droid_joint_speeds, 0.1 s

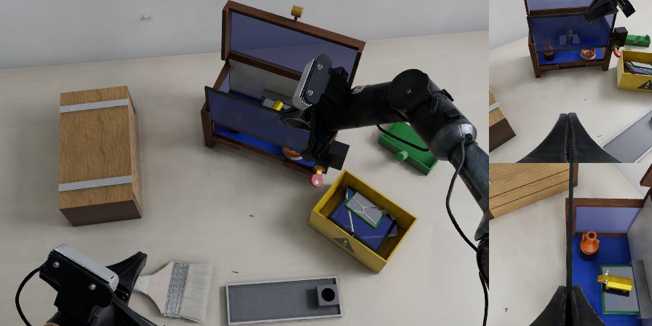R joints 10 111 -85 51 49 -80, 451 -97 191, 35 66 -67, 88 -48 0, 4. L joints -35 45 -35 -1 25 2, 214 141 279, 71 -52 -47, -60 -80 -3, 0. Camera 4 33 950, 44 -6 -89, -13 -99 0

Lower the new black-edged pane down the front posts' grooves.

[0.00, 0.06, 0.07, 0.09, -0.08, -0.14, 1.00, 0.00, 0.00, 0.00, 0.00, 0.00, 0.00, 1.00]
